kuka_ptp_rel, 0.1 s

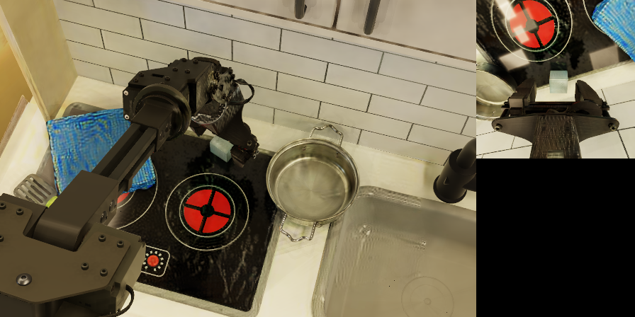R joints -2 21 9 -7 46 23, 385 -29 41, 21 -11 -97, 36 93 -3, 51. Camera -8 -163 795, 44 13 -89, 28 -96 0

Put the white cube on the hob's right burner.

PTP_REL {A1 0.12, A2 0.01, A3 -0.17, A4 -0.04, A5 0.19, A6 0.14}
GRIP(50.1)
